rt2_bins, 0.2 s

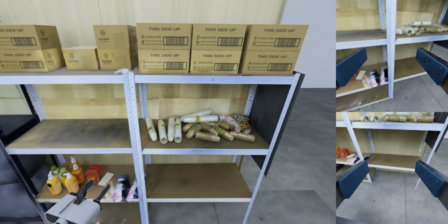R 303 -333 -29, 95 17 -27, 17 -98 1, 77. L 536 314 87, 95 -26 -15, -26 -97 0, 78. Base. Head 0 26. Camera 51 -2 696, 89 1 -45, 2 -100 0

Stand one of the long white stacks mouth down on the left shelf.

0 128 128 128 128 128 128 48 128 128 128 128 128 128 47 135 124 128 128 128
